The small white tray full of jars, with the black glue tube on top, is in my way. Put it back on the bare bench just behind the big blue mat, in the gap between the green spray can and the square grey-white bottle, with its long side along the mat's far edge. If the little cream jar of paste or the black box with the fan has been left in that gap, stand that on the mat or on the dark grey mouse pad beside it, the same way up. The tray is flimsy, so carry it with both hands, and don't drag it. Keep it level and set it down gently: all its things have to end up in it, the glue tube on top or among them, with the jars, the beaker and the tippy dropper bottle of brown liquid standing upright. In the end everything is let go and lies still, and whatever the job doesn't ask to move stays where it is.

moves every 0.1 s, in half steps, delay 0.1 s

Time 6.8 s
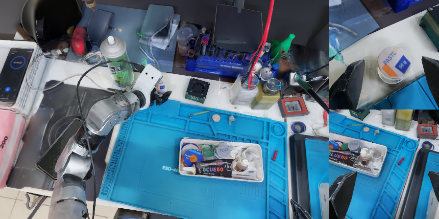C568 R571612252483560578598499522083e568609185 L497653330554558562576499435056e447630267

L501502504500500502475
L501498504502500500491
L500498502502500500492
L500498502502502500492
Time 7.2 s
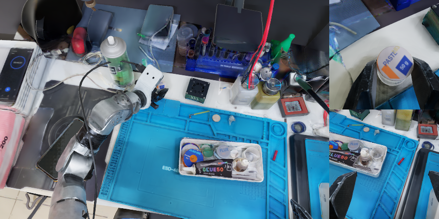C568 R571612252483560578598499522083e568609185 L497653331553558562576499435033e448630267

L500482500
L498468498
L493458497
L495454495
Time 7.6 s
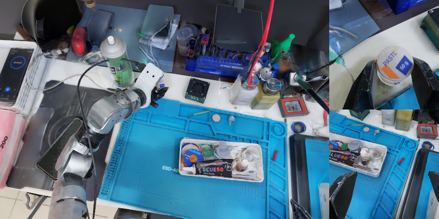C568 R571612252483560578598499522083e568609185 L497651331554558561575500434033e448629268

L495468497
L497484496
L498494498
L500494500
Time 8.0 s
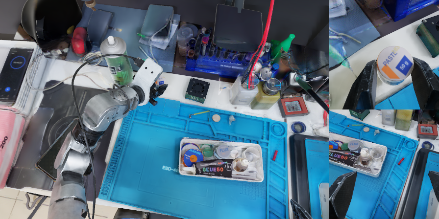C568 R571612252483560578598499522083e568609185 L497646331554558561575500434033e447627269

L498496500
L500496500
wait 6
L488500476500508500490
L475502451500516500490
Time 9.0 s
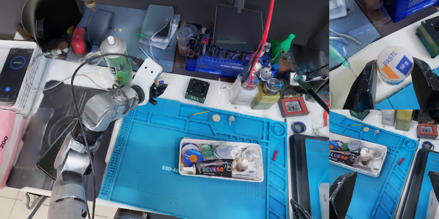C568 R571612252483560578598499522083e568609185 L497646330554558561575500434033e446627268

L461502415500526500490
L459502391498534498490
L457494378500534498490
L458488375501532496490
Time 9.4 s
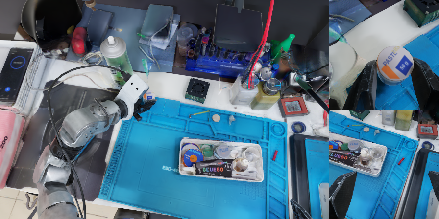C568 R571612252483560578598499522083e568609185 L488647317561559553566500425033e435628260

L463492380501526496490
L463496393503522495490
L480510430505514495490
L490522465505508495490
